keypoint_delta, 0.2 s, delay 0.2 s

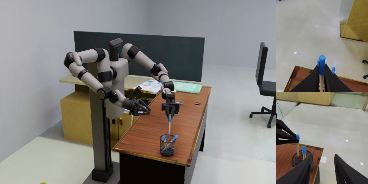R 53 558 1238, 94 32 -11, -12 0 -99, 35. L 177 640 1313, -12 47 -87, -99 0 13, 7. Base. Camera 857, 0 34 94, 100 0 0

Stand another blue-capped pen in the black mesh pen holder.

R500500500499500495500500504 L503552503510499499495499501 B500500500
